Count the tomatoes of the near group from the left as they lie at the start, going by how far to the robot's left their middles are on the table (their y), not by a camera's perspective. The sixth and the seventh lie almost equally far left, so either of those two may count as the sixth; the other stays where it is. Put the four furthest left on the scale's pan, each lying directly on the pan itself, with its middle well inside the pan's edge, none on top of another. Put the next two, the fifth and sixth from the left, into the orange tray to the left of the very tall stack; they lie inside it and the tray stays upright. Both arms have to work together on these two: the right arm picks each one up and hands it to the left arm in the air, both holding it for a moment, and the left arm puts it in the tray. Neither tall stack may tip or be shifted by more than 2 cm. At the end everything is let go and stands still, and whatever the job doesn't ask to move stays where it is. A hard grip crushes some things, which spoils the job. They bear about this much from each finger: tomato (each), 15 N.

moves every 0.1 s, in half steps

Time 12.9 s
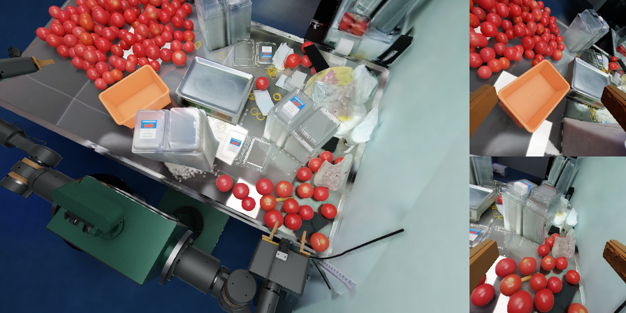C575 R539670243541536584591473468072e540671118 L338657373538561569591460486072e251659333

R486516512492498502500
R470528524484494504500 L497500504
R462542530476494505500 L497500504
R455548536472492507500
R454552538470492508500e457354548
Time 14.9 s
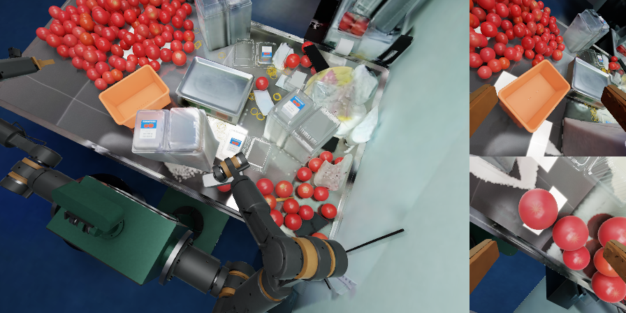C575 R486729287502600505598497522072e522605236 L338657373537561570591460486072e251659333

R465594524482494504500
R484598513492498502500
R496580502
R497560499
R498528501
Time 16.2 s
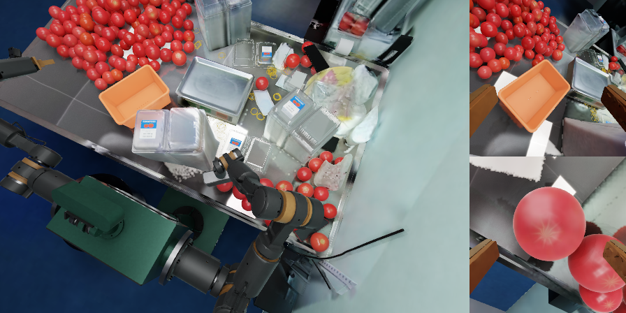C575 R483751289500600499597500524072e518618257 L338657373537561570591460486072e251659333

R498548496
R502550495
R501544497
R499538498
R501534497
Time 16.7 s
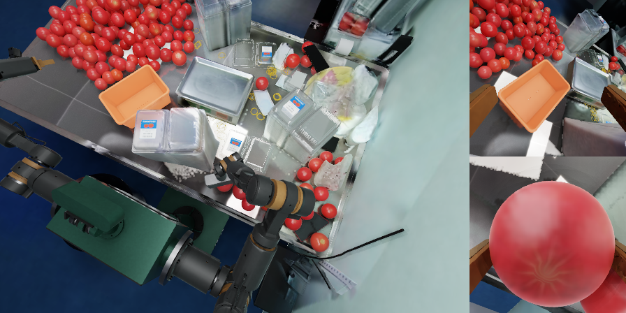C575 R483762289500600499597500524073e516624263 L338657373537561570591460486072e251659333

R499518498500500500495
R499504498500500500495
R500500500500500500495
R500500500500500500495
R500500500500500500495
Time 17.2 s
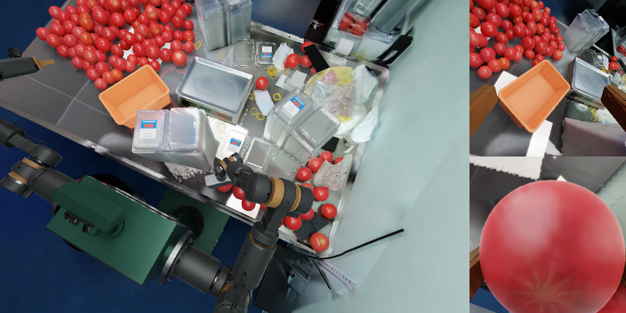C575 R483764289500600499597500524068e515625264 L338657373537561570591460486072e251659333

hold
R500500500500500500508
hold
hold
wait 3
R500480500
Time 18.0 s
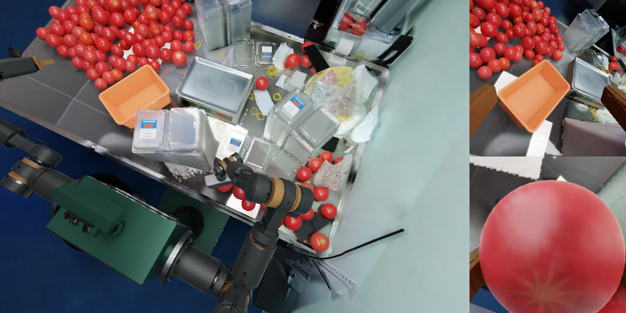C575 R483763289500600499597500523068e516624263 L338657373537561570591460486072e251659333

R500458500
R500434504
R500418504503500501500
R504412516513500503500
R506412526518500504500
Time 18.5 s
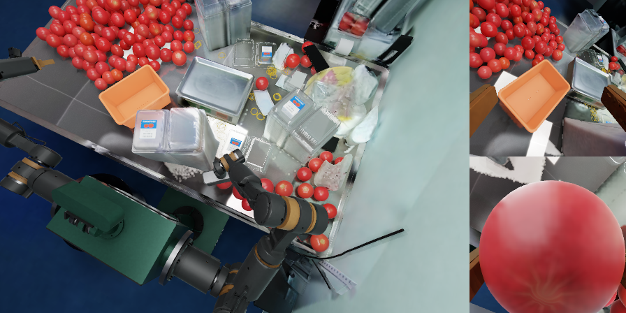C575 R484745291499600504597500523068e520614252 L338657373537561570591460486072e251659333

R507430523518500504500
R506450521518500504500
R504476512508500503500
R502492504
hold
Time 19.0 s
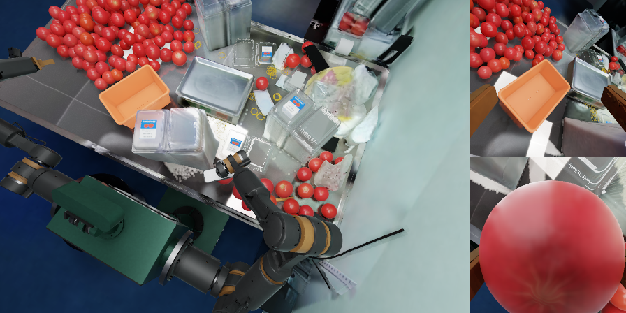C575 R485736294497599512597500524068e524609243 L338657373537561570591460486072e251659333

hold
hold
R515492517508498503500
R530482534515496504500
R548474561526494507500
R559468582534492510500
